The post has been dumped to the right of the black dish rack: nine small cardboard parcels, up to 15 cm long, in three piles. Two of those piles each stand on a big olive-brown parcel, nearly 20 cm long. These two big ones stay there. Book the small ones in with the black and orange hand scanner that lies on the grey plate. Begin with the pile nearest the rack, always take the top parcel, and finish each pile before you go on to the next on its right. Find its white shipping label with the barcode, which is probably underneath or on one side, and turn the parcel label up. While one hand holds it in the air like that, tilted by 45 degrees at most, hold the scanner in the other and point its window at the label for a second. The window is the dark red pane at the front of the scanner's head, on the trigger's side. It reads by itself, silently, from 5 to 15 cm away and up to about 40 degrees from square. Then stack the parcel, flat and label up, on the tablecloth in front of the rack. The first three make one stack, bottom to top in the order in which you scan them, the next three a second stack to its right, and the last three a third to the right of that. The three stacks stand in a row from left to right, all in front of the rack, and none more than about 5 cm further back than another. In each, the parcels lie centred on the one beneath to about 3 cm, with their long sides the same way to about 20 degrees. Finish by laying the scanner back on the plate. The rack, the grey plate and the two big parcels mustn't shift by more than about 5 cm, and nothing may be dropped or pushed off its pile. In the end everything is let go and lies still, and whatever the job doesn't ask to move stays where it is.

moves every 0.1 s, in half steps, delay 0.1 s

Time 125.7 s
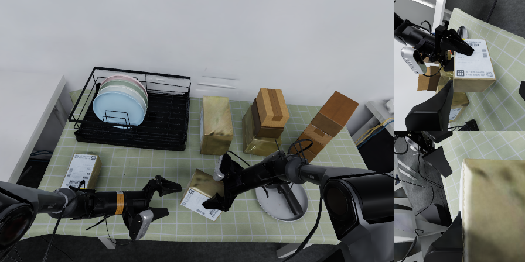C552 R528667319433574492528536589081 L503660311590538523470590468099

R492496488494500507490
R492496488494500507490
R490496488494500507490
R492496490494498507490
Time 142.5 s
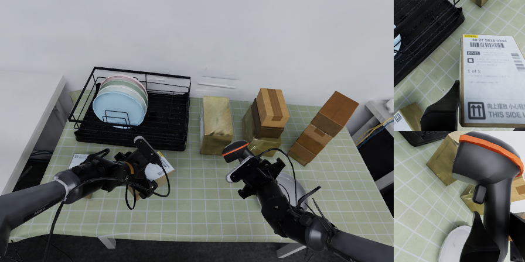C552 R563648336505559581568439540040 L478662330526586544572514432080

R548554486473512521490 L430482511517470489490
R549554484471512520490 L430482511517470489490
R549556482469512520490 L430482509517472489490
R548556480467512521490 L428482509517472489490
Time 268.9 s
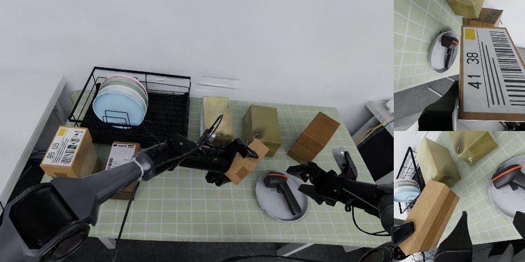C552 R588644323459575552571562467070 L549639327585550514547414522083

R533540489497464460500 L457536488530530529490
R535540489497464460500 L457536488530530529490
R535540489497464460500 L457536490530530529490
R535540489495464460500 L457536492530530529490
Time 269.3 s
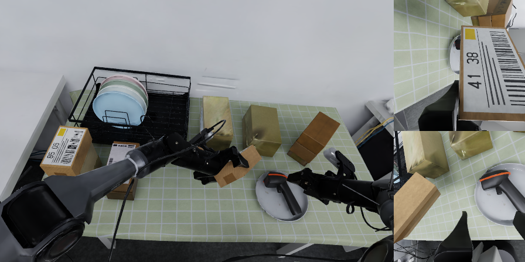C552 R591649322464582545586548481070 L543643326580560510560420502083

R535540491495464460500 L457538492530530529490
R537540492497464460500 L457538492530528529490
R537540492497462460500 L457538492530528529490
R537540492496462462500 L458536497530528529490
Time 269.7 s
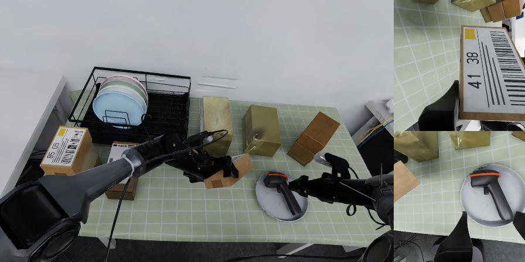C552 R596654321473588539596529500070 L536649324571570507570431479083

R535542489494462462500 L457534499530530529490
R535550491494462462500 L457534499530530531490
R533556491494462462500 L455536498530530531490
R525564499494472472500 L455536498528530531490
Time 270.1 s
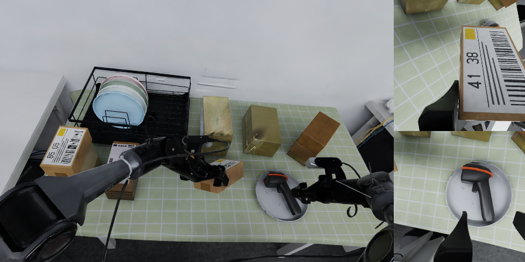C552 R600659321484593534597509520070 L529654324561579509574448457083

R515568505494480480500 L455536498528530531490
R509550504496490489500 L457534501528530529490
R506530499497496493500 L457534501528530529490
R504516499 L459532501530530529490
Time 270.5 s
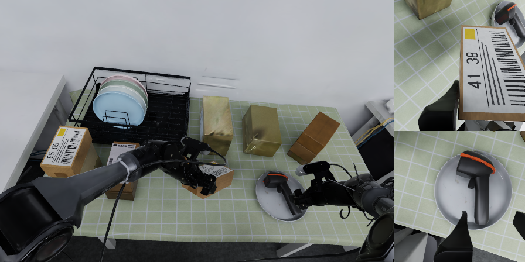C552 R602667322489594531596501529070 L522660324549586511572467438083

R503512497 L462530504529528527490
R501510496 L476520505522520519490
R501510494 L480516506519518516490
R501508496 L483514504517516514490
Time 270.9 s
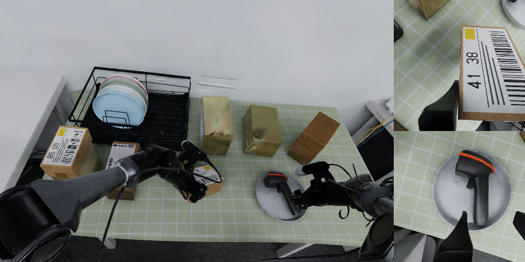C552 R602668322489594531596501529070 L516664323539591515565484425083

R501506496 L483514504517516514490
L487512505516514512490
L489510504514512509490
L489510504512512509490
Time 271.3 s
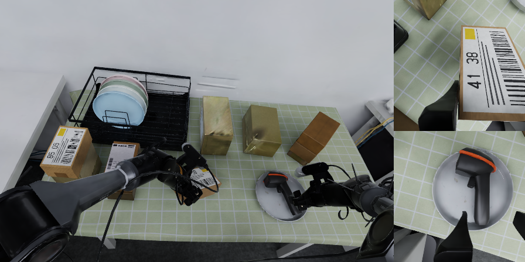C552 R602668321489595531596501529070 L513666324535592518560493420083

L489510504512512509490
L491510504512512509490
L495506505509508506490
L499502504507504504490
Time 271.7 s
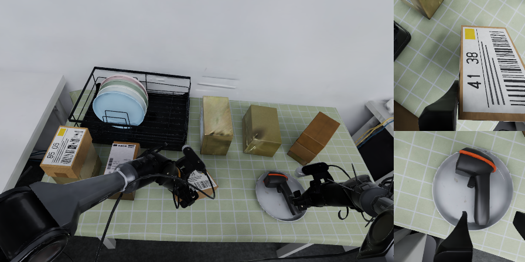C552 R602668321489595531596501529070 L511668324532593520555499417083

L501500504
L503498503
L503498503
L503498503
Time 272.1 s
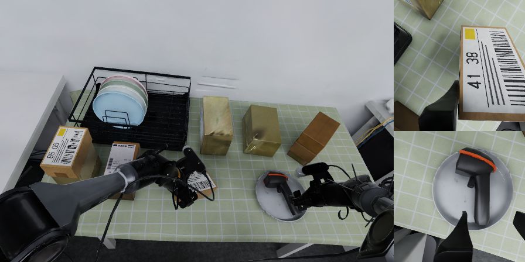C552 R602668321489595531596501529070 L511668324531593520554500416083

L503500503
hold
hold
hold
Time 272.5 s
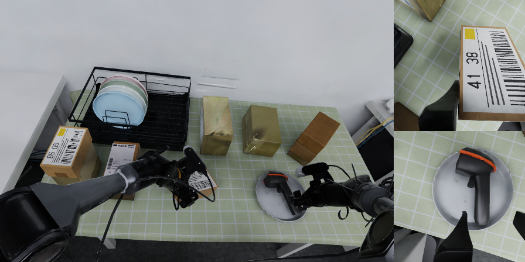C552 R602668321489595531596501529070 L512668324532592522554501416083

hold
R498520508
R498540516
R497556522
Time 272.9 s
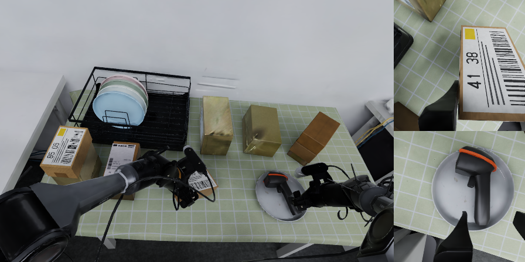C552 R602672322489595529596502529070 L512668324532592522554501416083

R494560527
R494558527
R494554525
R498544520
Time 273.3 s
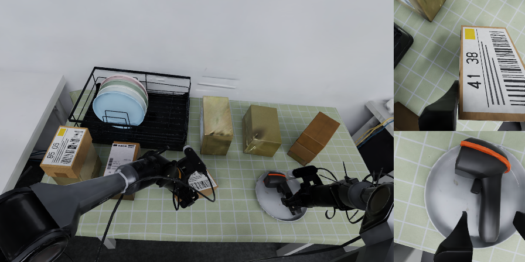C552 R601681325489595529596502529070 L512668324532592522554501416083

R498536518
R497520512
R498508508
R499500504502500500460
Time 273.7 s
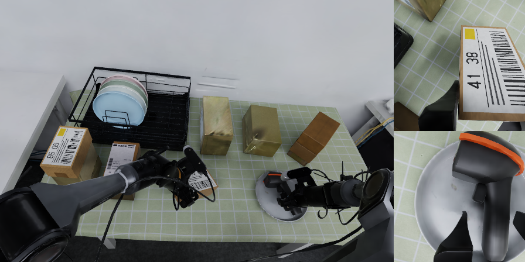C552 R601686327490595530596500529070 L512668324532592522554501416083

R498500502502498502460
R498498502500500502460
R498498502500500502461
R498500502500500502461
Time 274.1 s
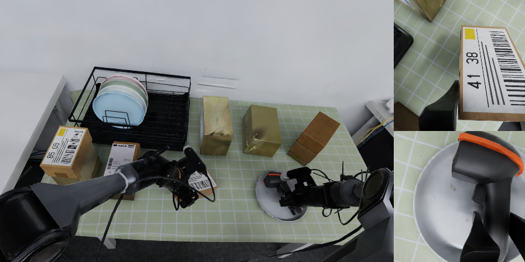C552 R601686327490595530596501529039 L512668324532592522554501416083

R500498502500498500461
hold
hold
R498488502
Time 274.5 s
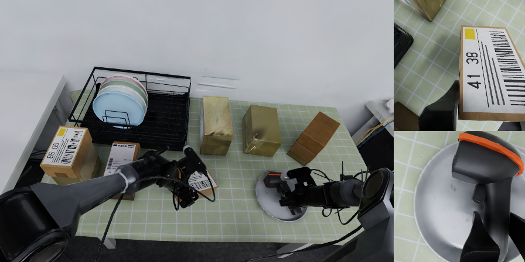C552 R601686327490595530596501529039 L512668324532592522554501416083

R500478502
R500460502
R501442506
R489434512512496492490
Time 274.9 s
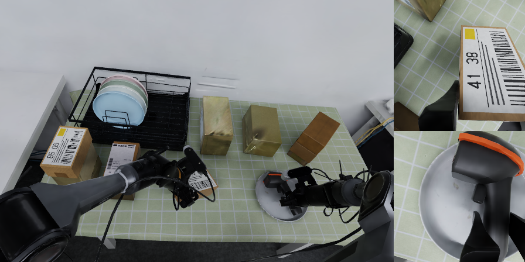C552 R600682327489595529595502530039 L512668324532592522554501416083

R476434515518490485490
R461440520525484479490
R455444519530482476490
R456446521533482472490
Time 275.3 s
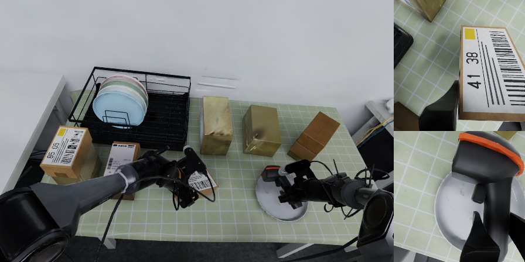C552 R592672329494592538591489540039 L512668324532592522554501416083

R457444525537482471490
R457442525539484472490
R459442526539482472490
R460440524539482472490
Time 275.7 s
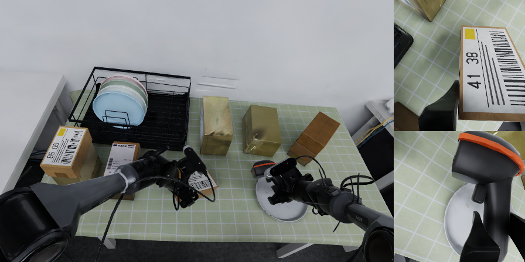C552 R584666331500585552583471548039 L512668324532592522554501416083

R460438524539482474490
R458436521541484474490
R458436521539484474490
R461434520539486474490
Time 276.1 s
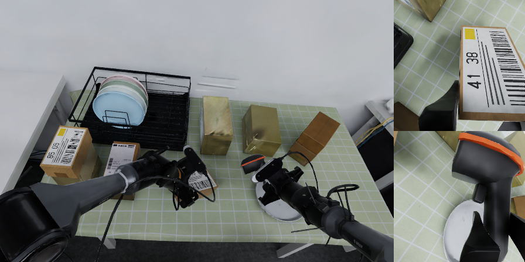C552 R574657334502573568568449552039 L512668324532592522554501416083

R463434518539486474490
R464432515538488476490
R462430514536486475490
R462430512534488477490
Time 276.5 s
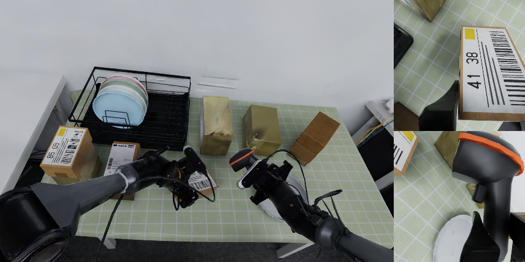C552 R566650335502562579555434551039 L512668324532592522554501416083

R465432509534490477490
R482448508526496485490
R500462508518502494490
R510474508512506501490
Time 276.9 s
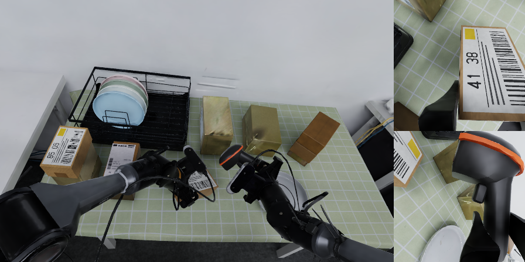C552 R560645335501553585544424547039 L512668324532592522554501416083

R511476507510506502490
R511478507510508502490
R511478507510506500490
R509482506508506502490
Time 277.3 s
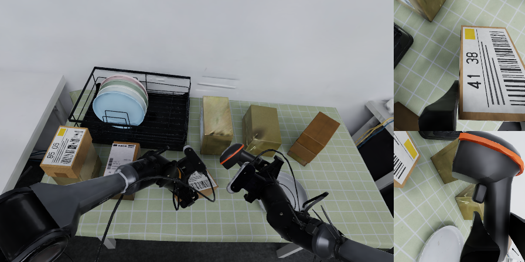C552 R561643336503550586545422544039 L512668324532592522554501416082

R505488503
R502494502
hold
hold
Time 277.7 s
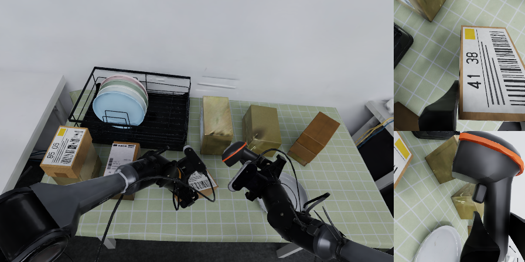C552 R562642336503549587546422543039 L512668324532592522554501416082

hold
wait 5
R515514499492504507490 L482492506504494493490
R529530498485510513490 L467484511507486485490
R540542495477514520490 L453472516511478480490
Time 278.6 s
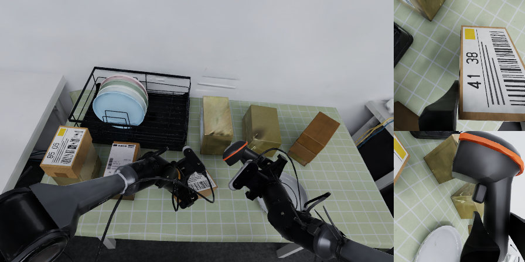C552 R564643336505551586550425542039 L509668323532592523556501417082

R543548493475514521490 L447462525514472474490
R543552491472514523490 L447458527518470475490
R541554491472514523490 L447458527518470475490
R541556489470514522490 L445458525520470476490
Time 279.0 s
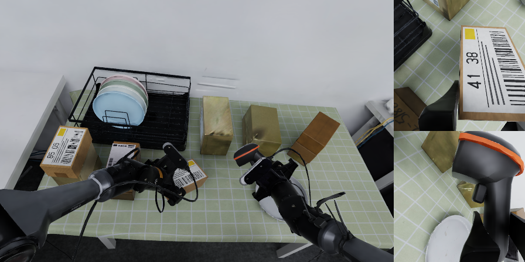C552 R574651336507564577566440544039 L500663327539584537569499428082

R540556486469514522490 L443458524519468478490
R540556484468516524490 L441460524521466480490
R543556483466516523490 L439460523520464482490
R543556481466516525490 L438462523520464484490
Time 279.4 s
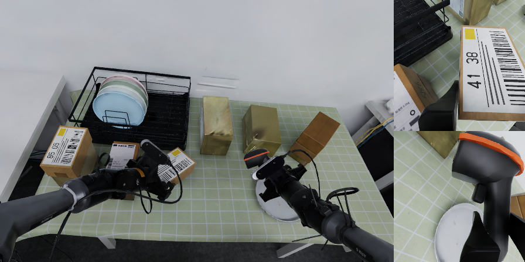C552 R581657334506574567577454544039 L492659329540577550579498439082

R541554480466516525490 L436462521520462484490
R540554478465516527490 L434466520518460485490
R540554476465516527490 L432468520517458487490
R541554474465516527490 L431470517516456491490
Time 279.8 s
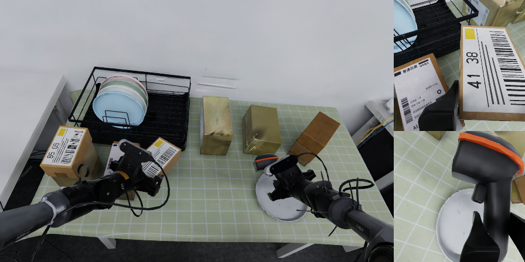C552 R589665333503584553587472540039 L482655331534569564590497456082

R539554472465516527490 L427472514516456493490
R537554471467514528490 L426478512513454495490
R538556469467514528490 L426484510511454496490
R527558471472510524490 L429492507509456498490
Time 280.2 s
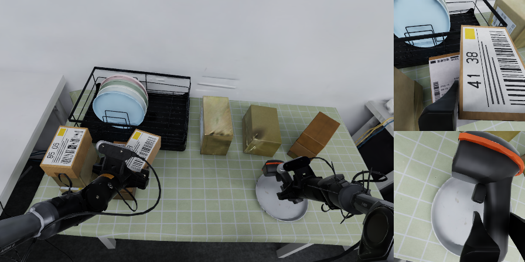C552 R599673330495592538595492531039 L469652333515563576598498482082

R516556475477508521490 L434496504508458500490
R505544479484502515490 L450496503506470499490
R496538483490498510490 L471508502504482499490
R489534487494496509490 L485520501502492500490
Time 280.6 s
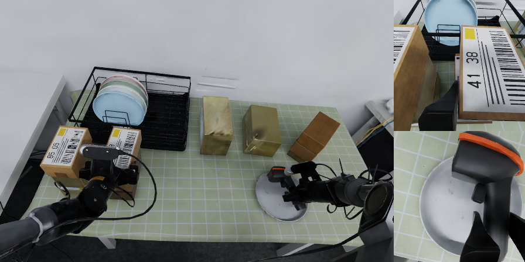C552 R602680328492594532596499528039 L462652334503560580600498498082

R488532489496496507490 L492526500
R490528490497498505490 L498524500
R490524488 L500520500
R489524485495498505490 L500518502
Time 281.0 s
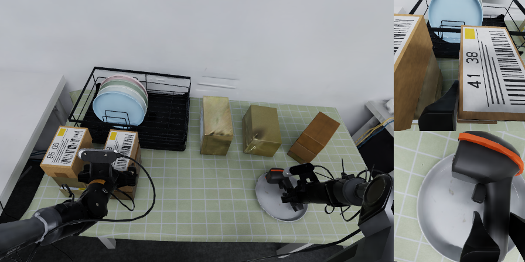C552 R602682329491594533596499528039 L461656333502560580600498498082

R487522483495496505490 L500518502
R487524483495496505490 L500520502
R487522483497496505490 L498518502
R487518485497496505490 L498510502
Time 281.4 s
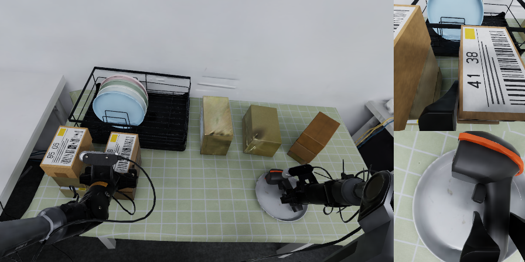C552 R602684329492594532596499528039 L462658334503560580600498498082

R485514484497498505490 L498508500
R485512484495498505490 L498506500
R485510482494498507490 L498506500
R483510484494496507490 L498506500
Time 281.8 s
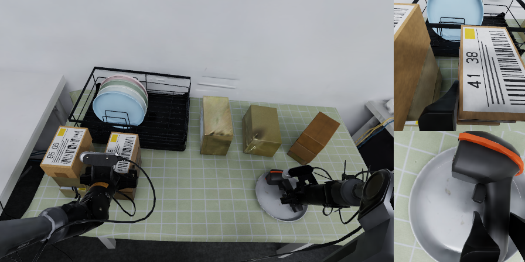C552 R602685329492594533596498527039 L462658334503560580600498498082

R485508486494496507490 L498506500
R488506489497496505490 L498506500
R491504494 L498506500
R497502497 L498504500
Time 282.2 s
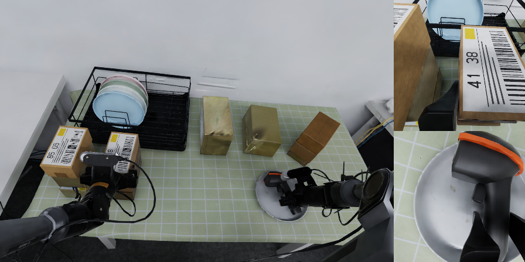C552 R601686327490595531596501529039 L461659334502560580600498498082

L498504498
hold
hold
hold
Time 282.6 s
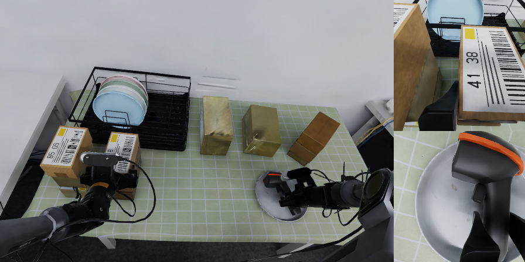C552 R601686327490595531596501529039 L461659334502560580600498498082

R500500500500500500531 L498502498498498500518
R500500500500500500531 L498502498498498500518
R500500500500502500526 L500502500500498500516
R500500500500502500507
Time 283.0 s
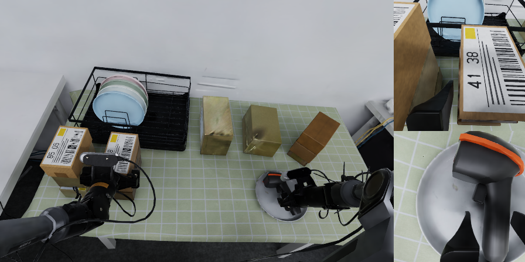C552 R600686327489595531596502529068 L461659334502560580600498499099

hold
hold
hold
hold
hold
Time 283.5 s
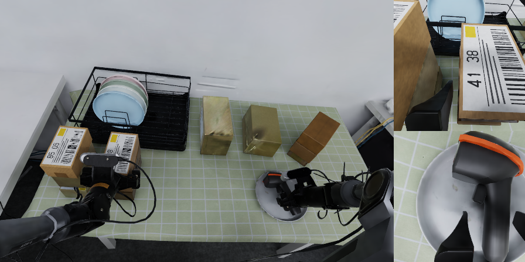C552 R600686327489595531596502529069 L461659334502560580600498499099

R503486497 L500490490
R503472495 L500484480
R504452491 L500474465
R503438488 L497464458
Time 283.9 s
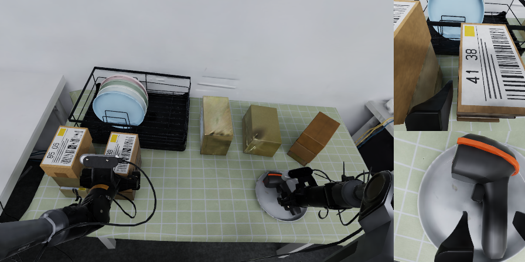C552 R600683326489595531596502527069 L462658331502560580600498499099

R509434498500500498500 L497460450
R516432510502506498500 L496458446
R523438526503514497531 L496458446
R529442537505518497530 L493460449
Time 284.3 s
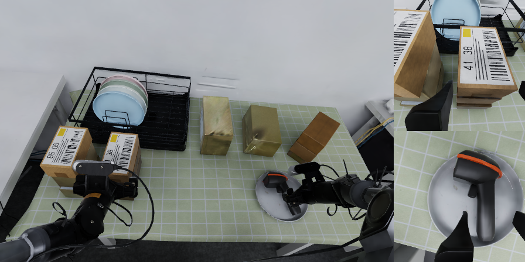C552 R602673327490594532597503524082 L461651323502560580600498499099

R531446546505522497517 L495460468
R530446550505522497500 L498458483
R528448551507524495500 L499470494
R529450552507524495500 L504478501
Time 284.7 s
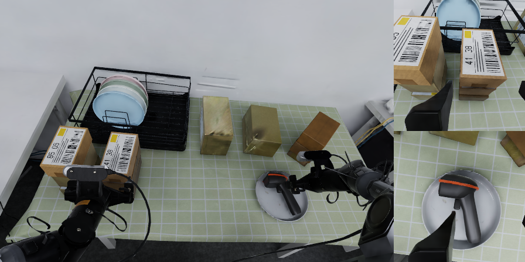C552 R606666334494594535599502510099 L460646318500560580600500500099

R529450552507524495500 L503486503
R531450554507524495500 L505488503
R529454554505526497500 L505488503
R529458554505526497500 L505488503
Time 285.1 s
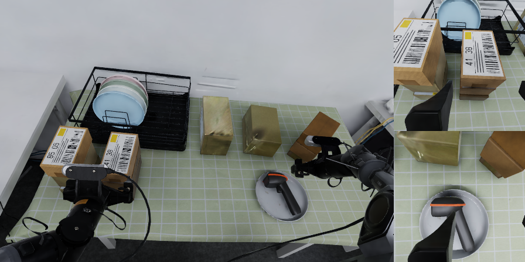C552 R611657344502592539600501493099 L460645318500560580600499500099

R529458554505526497500 L505490503
R531458554507526495500 L504494501
R531456554507526495500 L502496500
R531456554507526495500
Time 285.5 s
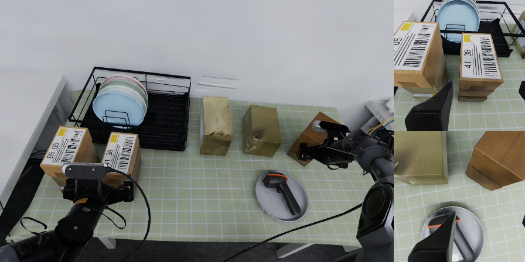C552 R616651352509591541597501478099 L461644319501559581600499500099

R531456554507526495500
R531456554507528495500
R531454554508528493500
R531454554508528493500
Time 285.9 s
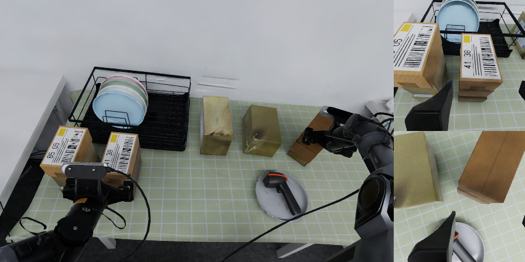C552 R620646359515590542593501464099 L461644319501559581600499500099

R531454556508528493500
R533456556510530494500
R533458556510530494500
R533460554510530492500
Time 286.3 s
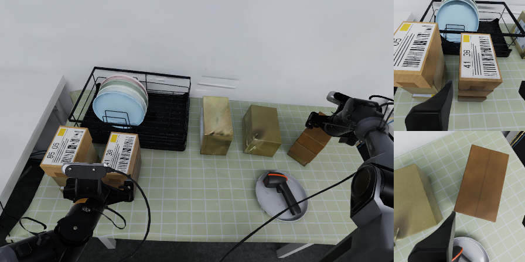C552 R625640370525587542585501447099 L461644319501559581600499499099

R524470538506522493500
R523482536503518495500
R523490536501516496500
R523492536501516496500
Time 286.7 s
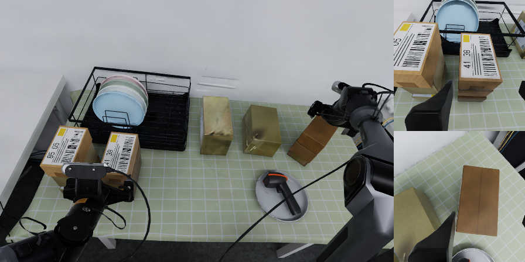C552 R628639376530587540578501438099 L461644319501559581600498499099

R515492524501510496500
R511498515
R510502510498500498500
R510504512
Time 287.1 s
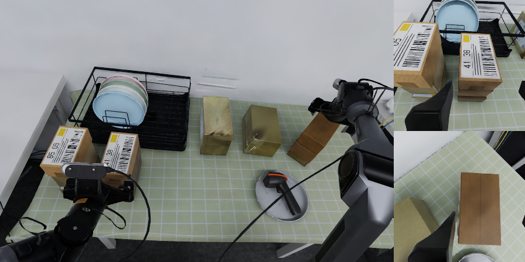C552 R630640377531587538576501435099 L461644319501559581600498499099

R508504512498498500500
R508506510
R508506510498500500500
R508504508
